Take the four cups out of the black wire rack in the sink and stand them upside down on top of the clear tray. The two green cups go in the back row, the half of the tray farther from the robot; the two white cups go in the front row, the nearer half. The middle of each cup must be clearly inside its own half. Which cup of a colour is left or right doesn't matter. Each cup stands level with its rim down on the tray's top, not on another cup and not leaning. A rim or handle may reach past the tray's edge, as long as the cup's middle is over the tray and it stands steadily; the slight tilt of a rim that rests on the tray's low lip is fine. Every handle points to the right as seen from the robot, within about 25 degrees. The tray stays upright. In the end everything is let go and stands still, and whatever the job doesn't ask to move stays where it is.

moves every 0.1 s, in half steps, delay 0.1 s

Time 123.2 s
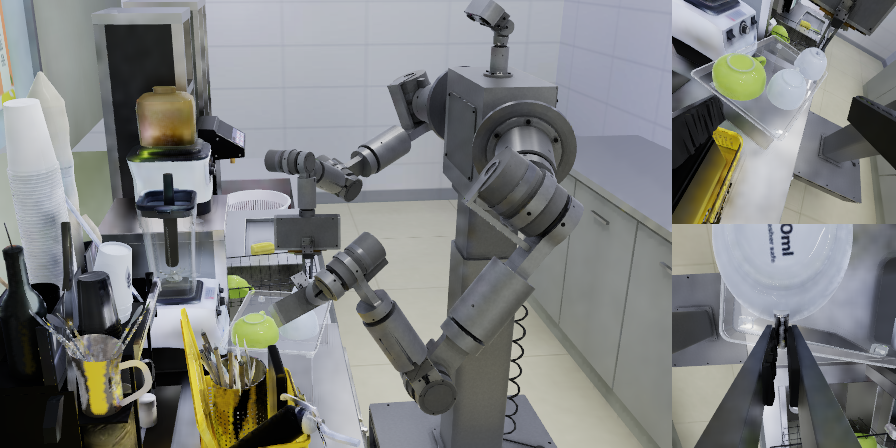C520 R482695665501599486400500495007e508651743 L483667589481552583586468540095e546688540

R500520500e514512497
R500510500500500500514e513508495
R504502500500500500513
hold
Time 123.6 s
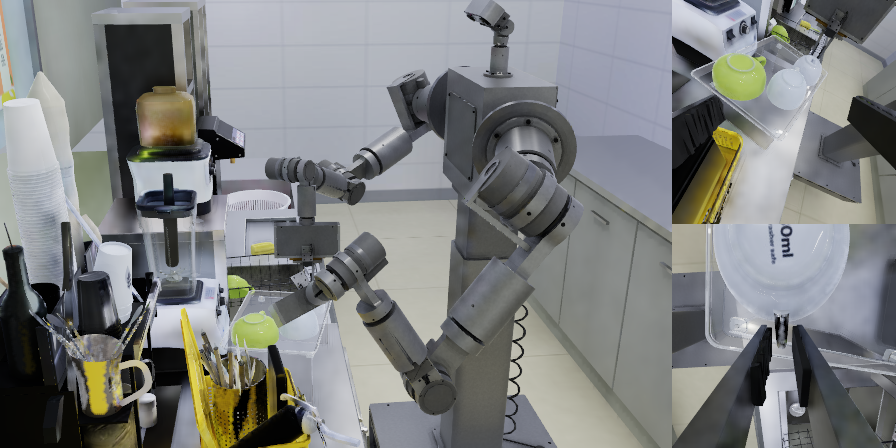C520 R482697665501599486400500495020e509653744 L483667589481552583586468540095e546688540

hold
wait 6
R500484502
R500468504
R493444525498502500500
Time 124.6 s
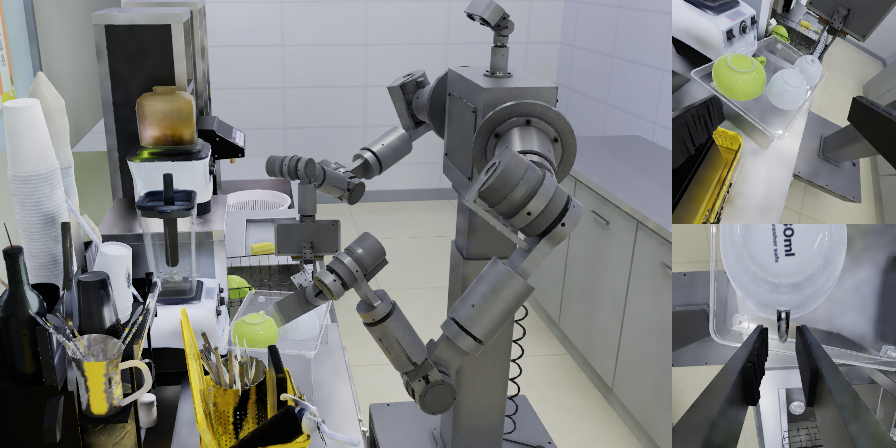C520 R482692667501599486400500495020e507653745 L483667589481552583586468540095e546688540

R491426545498504500500
R482438579496512502500
R477452604492518501500
R473476622488526501500
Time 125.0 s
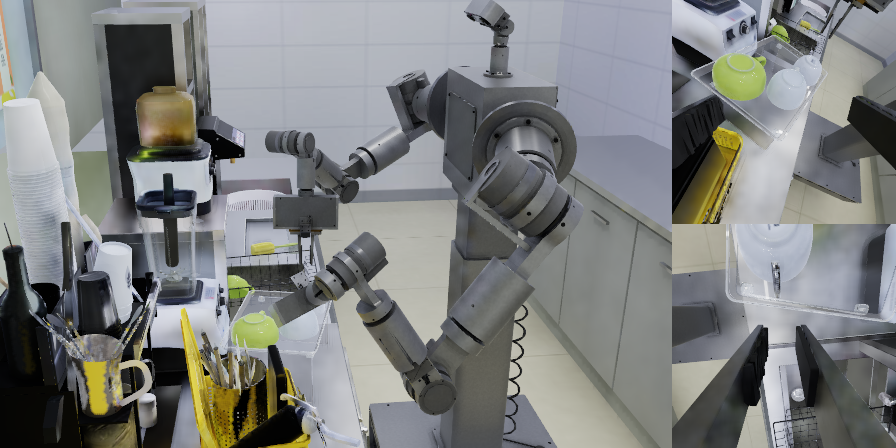C520 R479679685498598482400500506020e504659755 L483667589481552583586468540095e546688540

R470496632484532502500
R470510636484538502505e512580594
R470516634484540500505e521574593
R468522633480542500505
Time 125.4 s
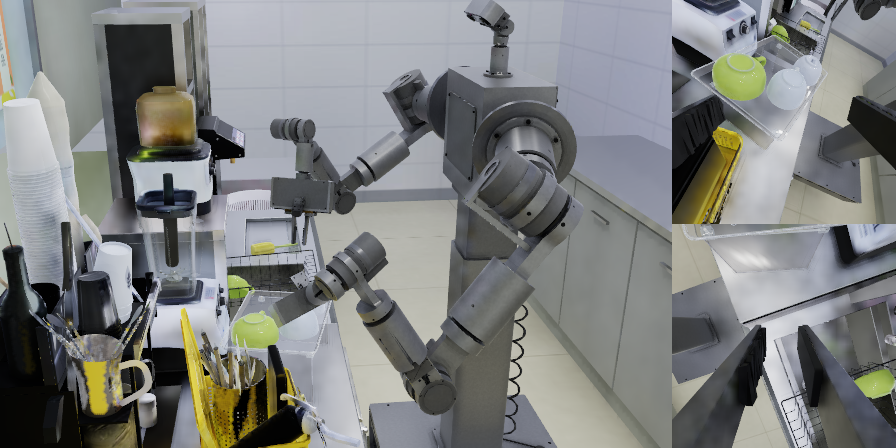C520 R473680710491596472405500530025e505672772 L483667589481552583586468540095e546688540

R466528635480544502500
R464540633482544502505
R465546629482544500500
R463556625482544500500
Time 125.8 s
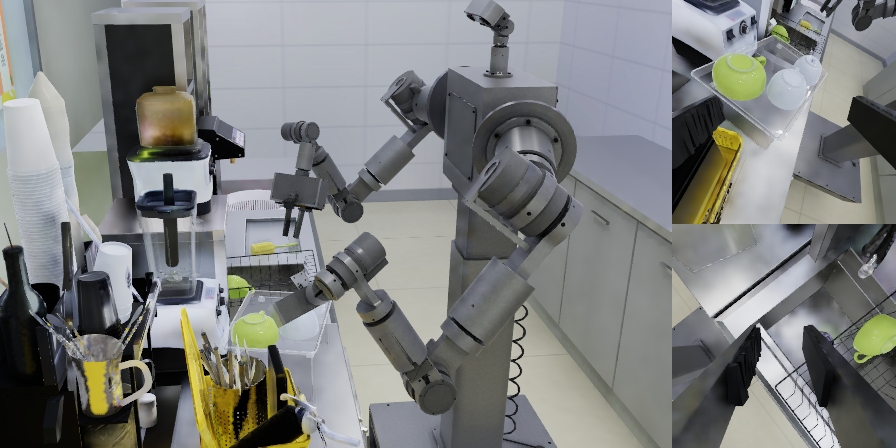C520 R464689741477589461422507563031e517687797 L483667589481552583586468540095e546688540

R462566619482542500500
R460576615484540500500e589542610
R459584608486538501500e592532600
R456592600488532499500
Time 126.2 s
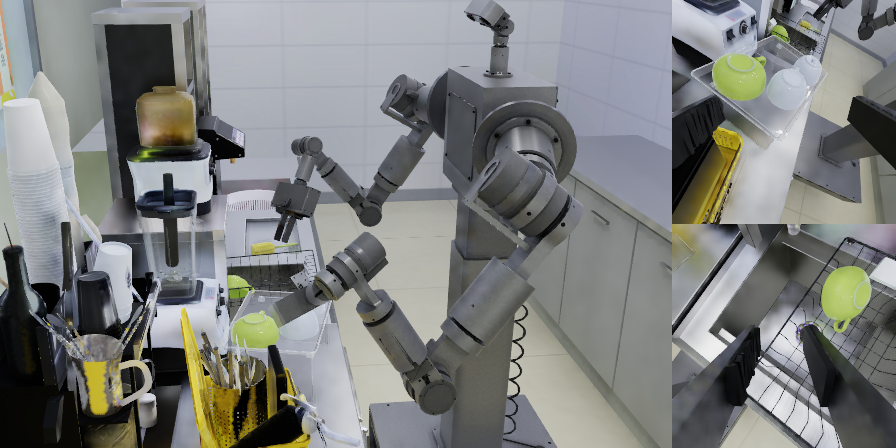C520 R453705764464584459444516581032e533695816 L483667589481552583586468540095e546688540

R454596592488528499500
R455592570492518499500
R456588552496510500500
R469562531498506500500
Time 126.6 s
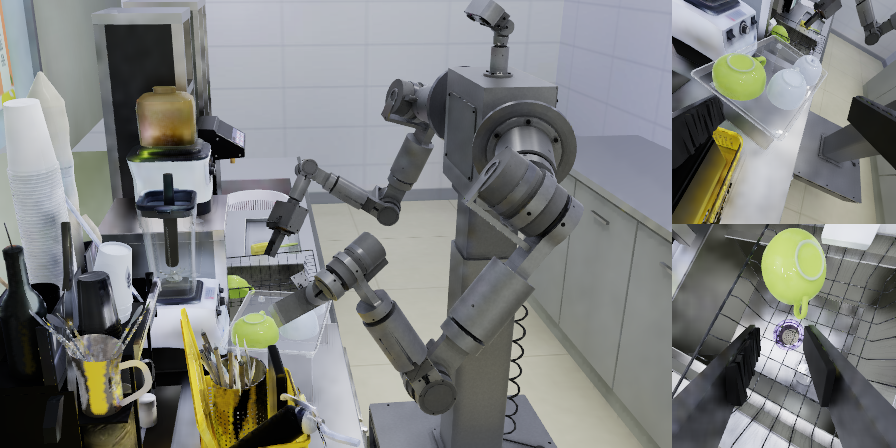C520 R444723778459582459454520587032e544698824 L483667589481552583586468540095e546688540

R482540514
R489518505
R498504502
hold
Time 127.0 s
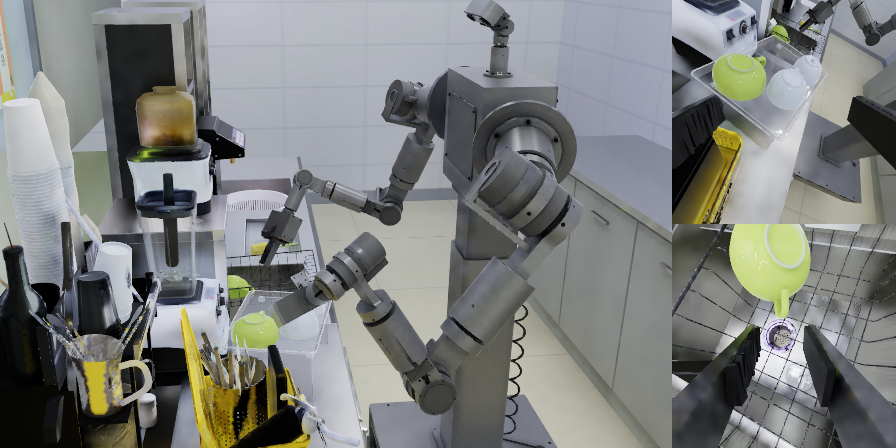C520 R442727779459582459455520587032e545698824 L483667589481552583586468540095e546688540

hold
R493512493
R485524486
R474546475498498502500
R465564466
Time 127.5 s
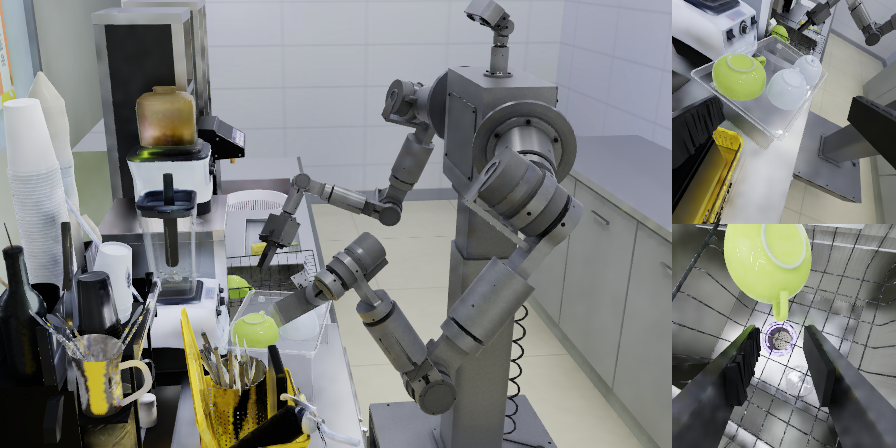C520 R437734775458581459454520586032e544698821 L483667589481552583586468540095e546688540

R469562465
R471554467
R478540476
R486528484
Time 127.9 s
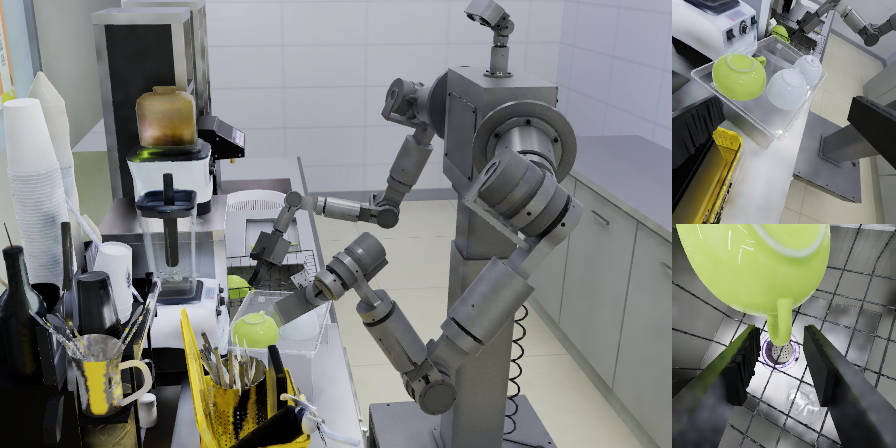C520 R432744770458581458454521586032e542698817 L483667589481552583586468540095e546688540

R493518491
R495510493
R498504498500500502483
R500500500500500502483
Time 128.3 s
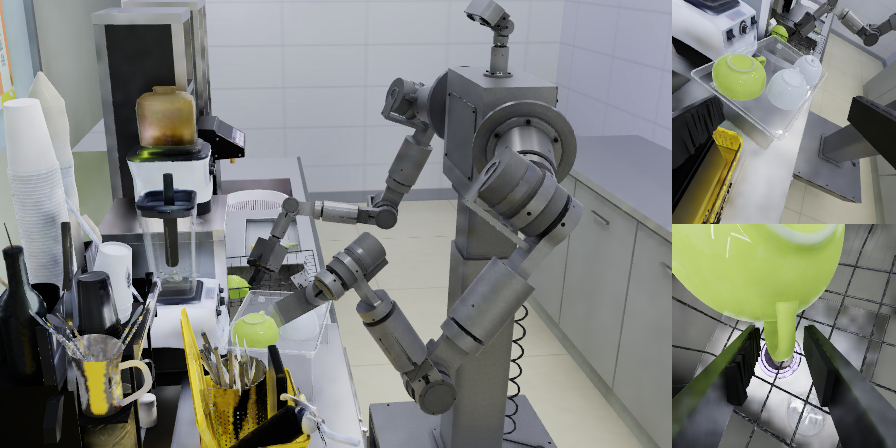C520 R431747769458581458454520586021e541698816 L483667589481552583586468540095e546688540

R502500500500500500492
R502498502500500500492
R503494508500500500488
R505492511500500500488
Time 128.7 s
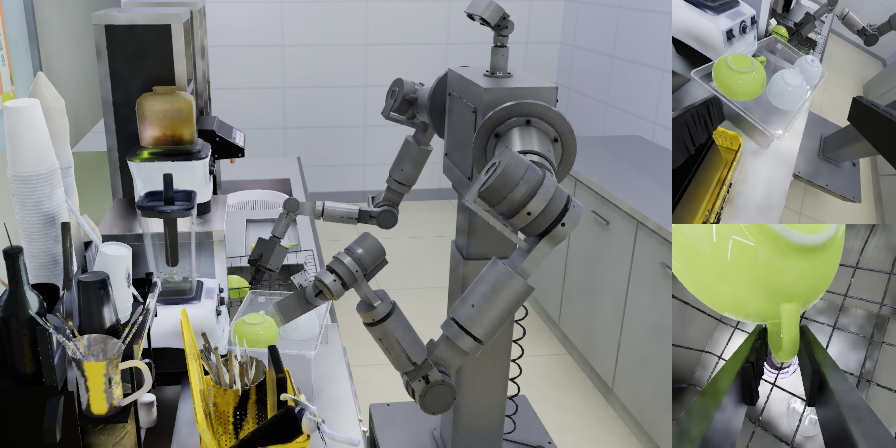C520 R431746769458581458454521586021e542698816 L483667589481552583586468540095e546688540

R505482513500500500486
R505474513500500500487
R503464512500500500489
R503456510500500500489
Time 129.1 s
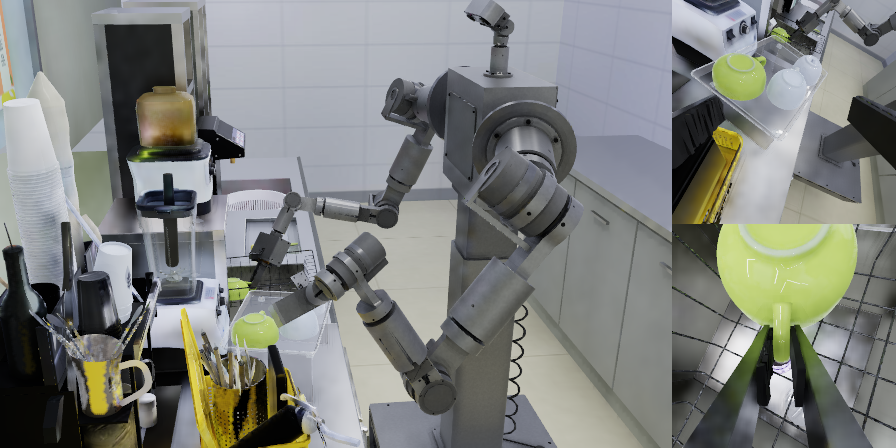C520 R433741772459581458453521586011e542698818 L483667589481552583586468540095e546688540

R501466506500500502490
R500478502
R500490500
R500496500
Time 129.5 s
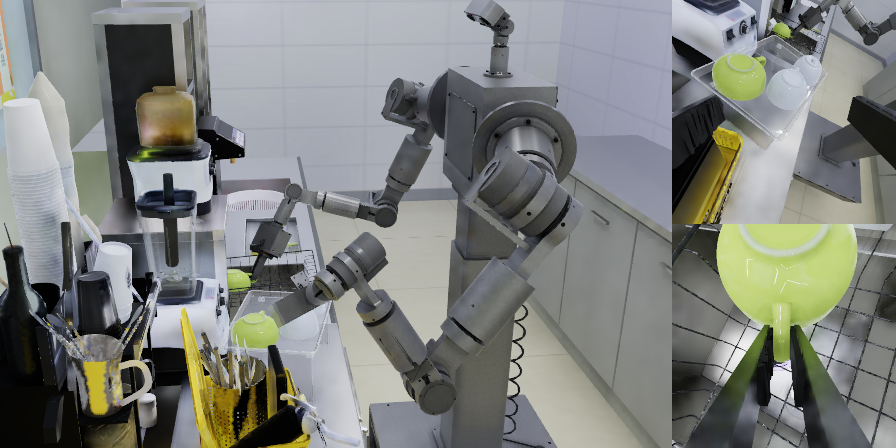C520 R433736772458580458453520586011e541698819 L483667589481552583586468540095e546688540

hold
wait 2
R500486500
R500474500
R502440498
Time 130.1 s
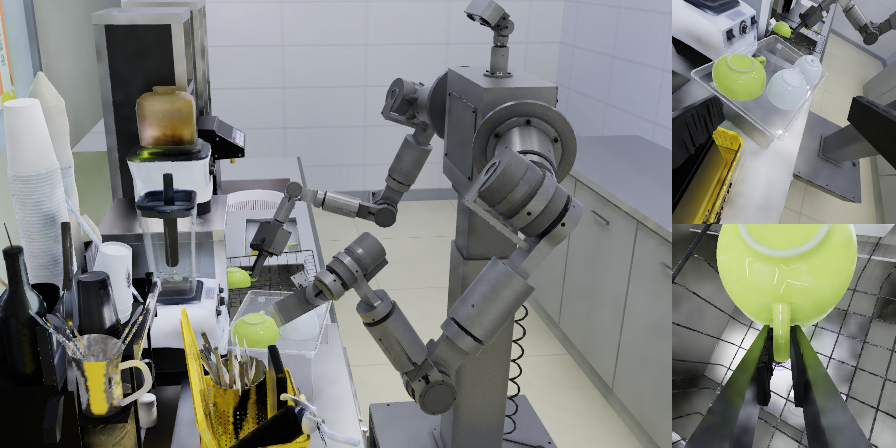C520 R433733772458581458453520586011e539697819 L483667589481552583586468540095e546688540

R506410497
R523390488502494500490
R540380480502490502490
R565390471502484502490
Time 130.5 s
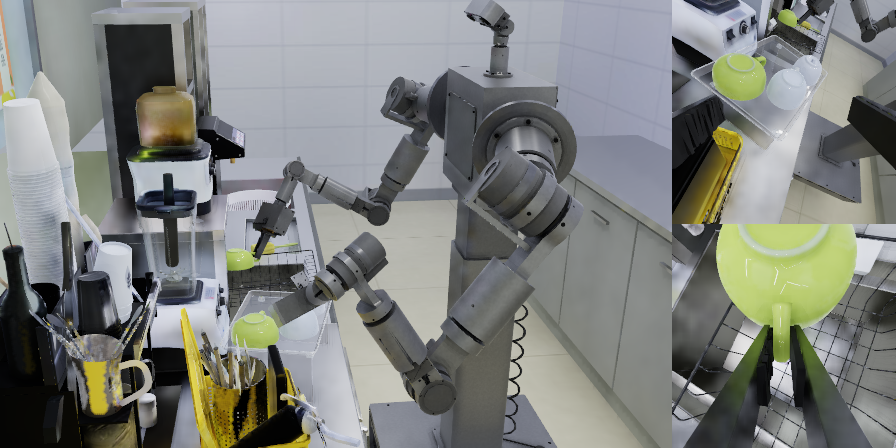C520 R441708769461581457448520583011e532695819 L483667589481552583586468540095e546688540

R584402462502476502490
R595414452504470500490
R602422446504466496490
R596430431505464494490e439476468
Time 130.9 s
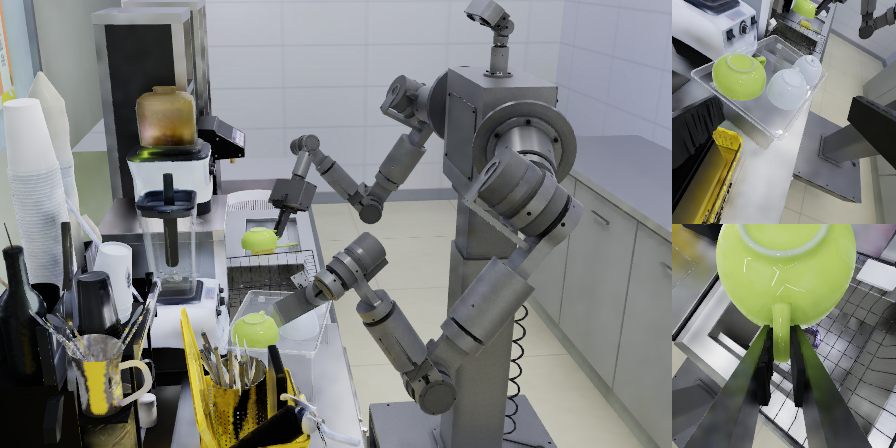C520 R463690758474583451431519569011e524692813 L483667589481552583586468540095e546688540

R589436419505462494490e433470449
R573446401504462500490
R558454385503466508490
R539468373501468512490
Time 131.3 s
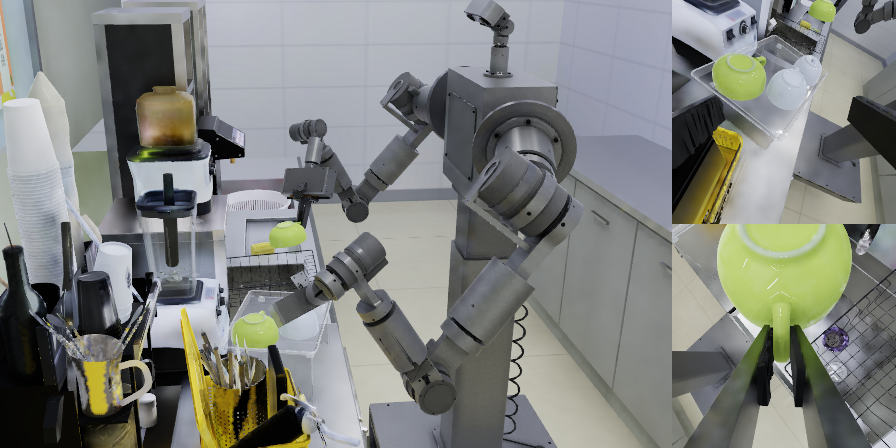C520 R477680736486585449414515549011e514687800 L483667589481552583586468540095e546688540

R522478364499470514490
R508488362501470510490
R498494359503468508490
R484498362503470506490
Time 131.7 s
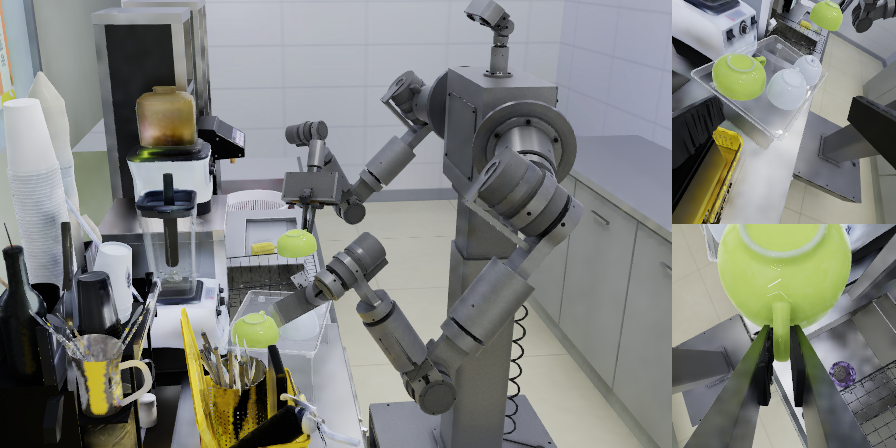C520 R478678706492584447404508528011e509680782 L483667589481552583586468540095e546688540

R474500365504470502490
R457504371504474502490e459438433
R440504375502478502490
R435506393502484502490
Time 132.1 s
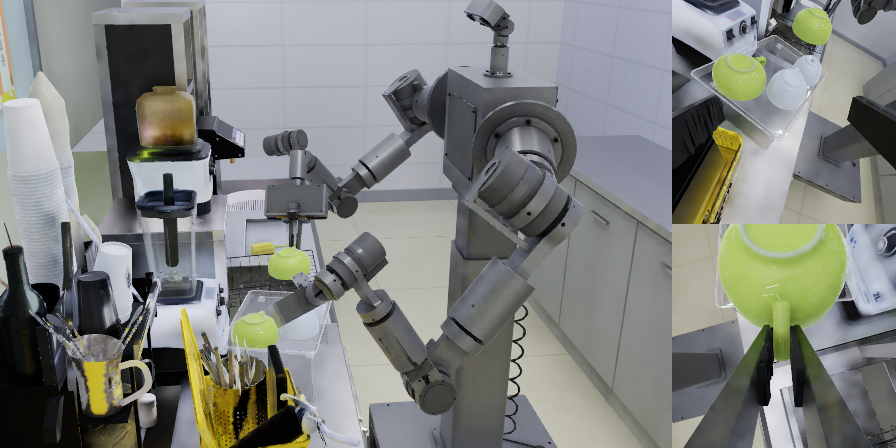C520 R469679681500585448401507512011e503670770 L483667589481552583586468540095e546688540

R435504409502490500490
R452502439
R472502463
R488500483e506488483
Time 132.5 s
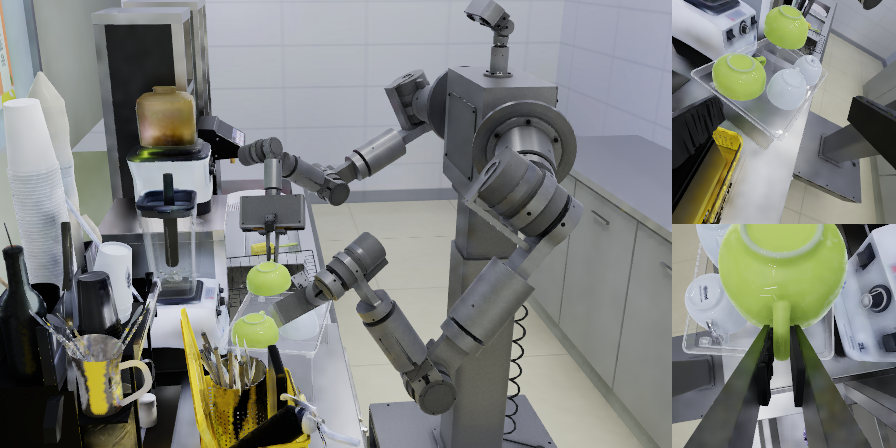C520 R458680667502586448400506508011e498659761 L483667589481552583586468540095e546688540

R498498496e509500489
hold
hold
hold
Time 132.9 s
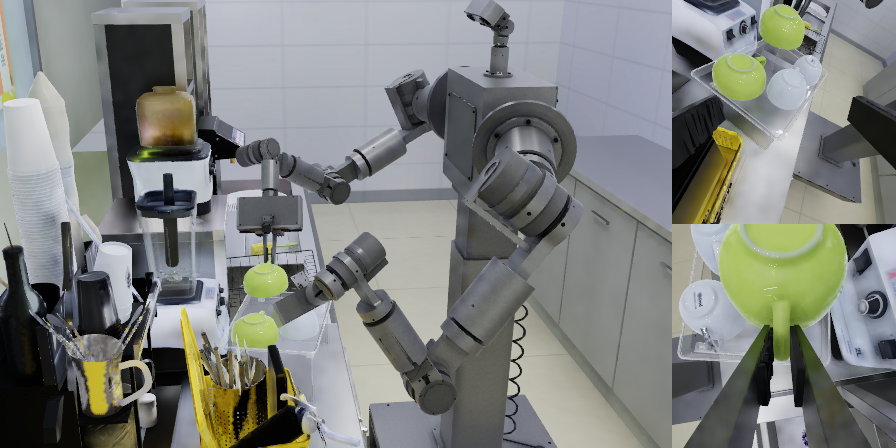C520 R458680666501585447400506508011e500661761 L483667589481552583586468540095e546688540

R502512500494502503490
R502522500489504507490
R504546502489504507490
R506564503487504505490
R506564503494502501490
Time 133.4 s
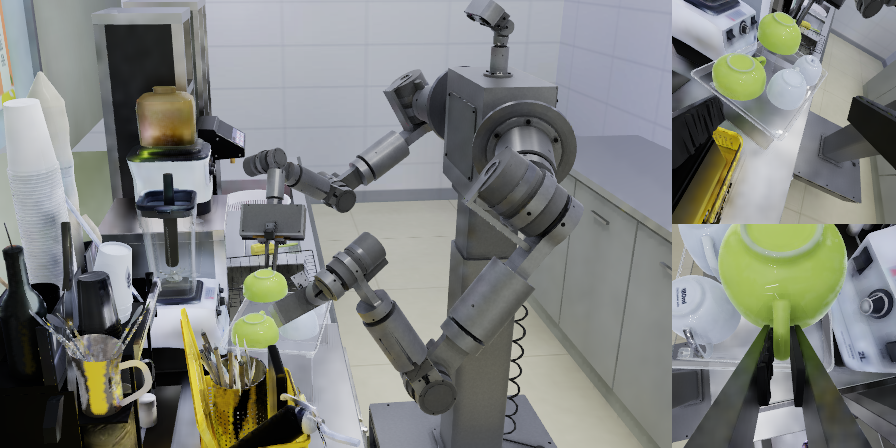C520 R459690666496580440401502510011e505668764 L483667589481552583586468540095e546688540

R502556502
R500536500
R500522500
R500510500500500500514
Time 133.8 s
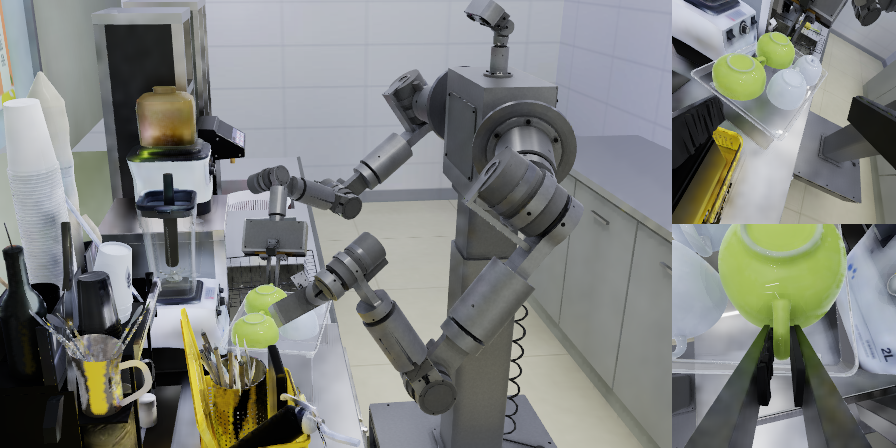C520 R459697666496580440401502510011e508672767 L483667589481552583586468540095e546688540

R502502502500500500512
R500500500
hold
hold
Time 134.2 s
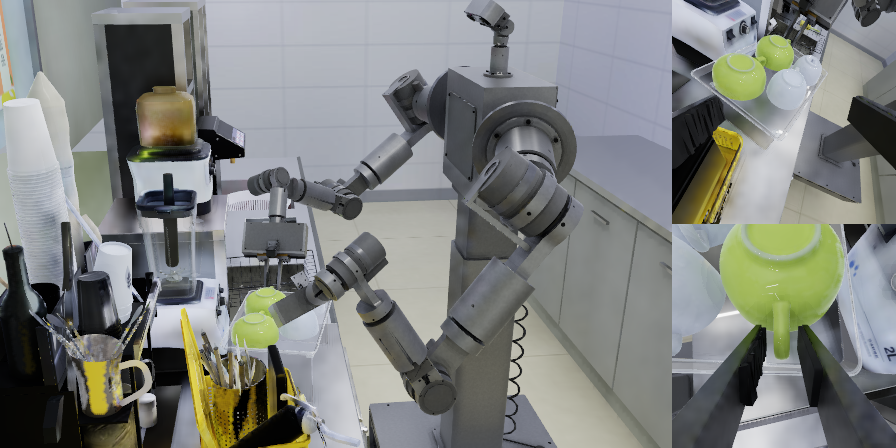C520 R459697666496580440401502510023e508672767 L483667589481552583586468540095e546688540

hold
R501488506
R501474510
R504448522500500500508
R508428535500500500508
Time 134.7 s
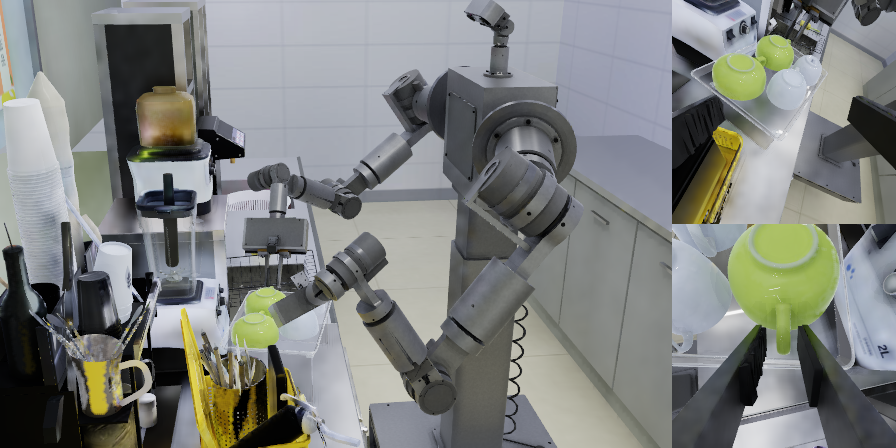C520 R460689670496580441400502510029e506672768 L483667589481552583586468540095e546688540

R519424554500500502529
R529424569500502502527
R535444574498502500535
R535458572498500500529
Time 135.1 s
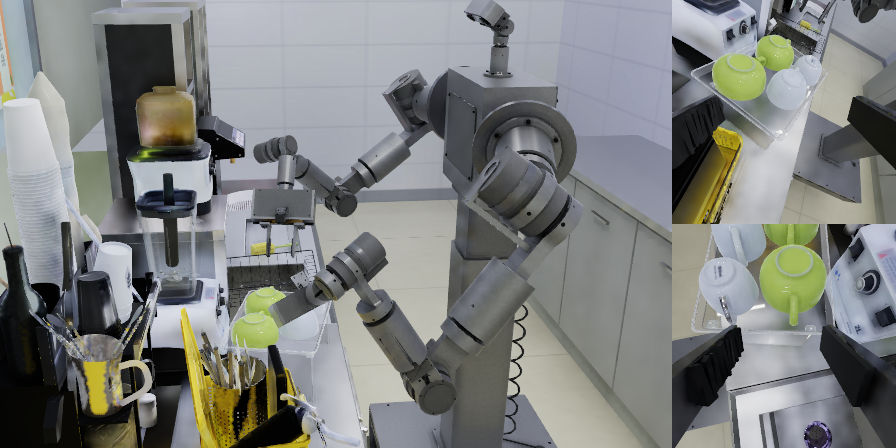C520 R466676683496580440401502510079e504672772 L483667589481552583586468540095e546688540

R525476553500500500517
R515488532500500500510
R509494515
hold
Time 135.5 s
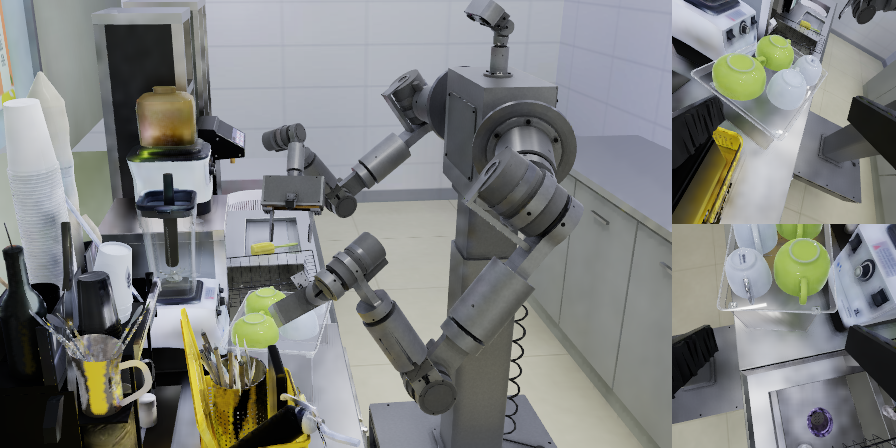C520 R470672691496580440400502509095e504674775 L483667589481552583586468540095e546688540

hold
hold
hold
hold
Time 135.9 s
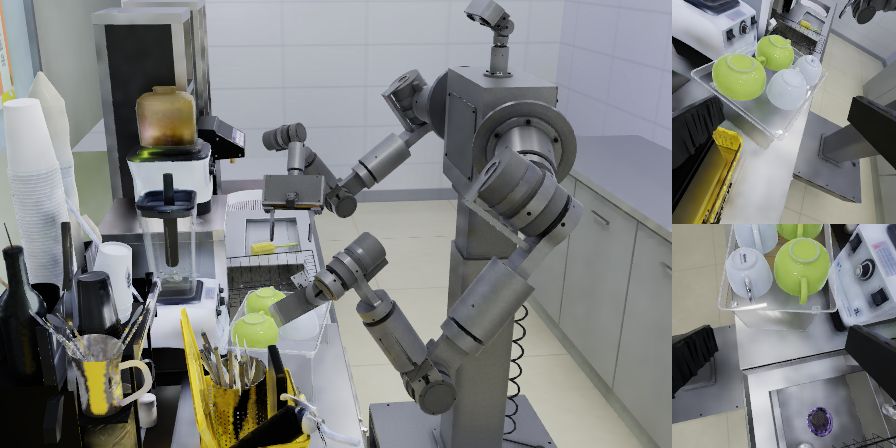C520 R470672691496580440400502510095e504674776 L483667589481552583586468540095e546688540

hold
hold
hold
hold
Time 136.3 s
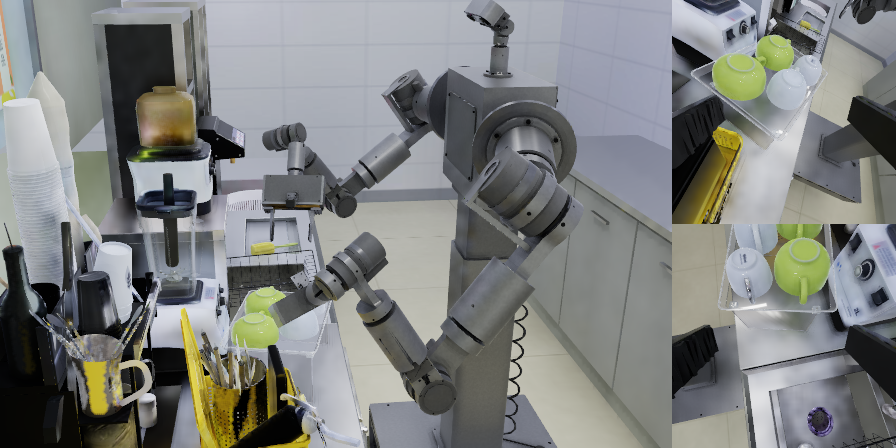C520 R470672691496580440400502510095e504674776 L483667589481552583586468540095e546688540

hold
hold
hold
hold
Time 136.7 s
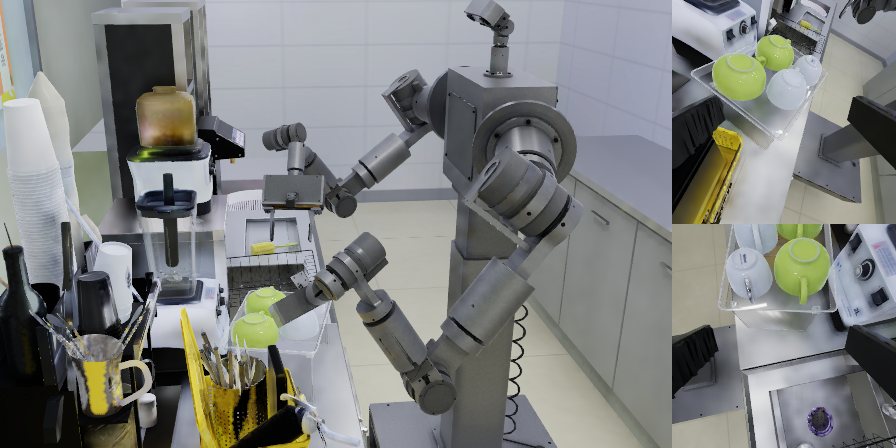C520 R470672691496580440400502510095e504674776 L483667589481552583586468540095e546688540

done
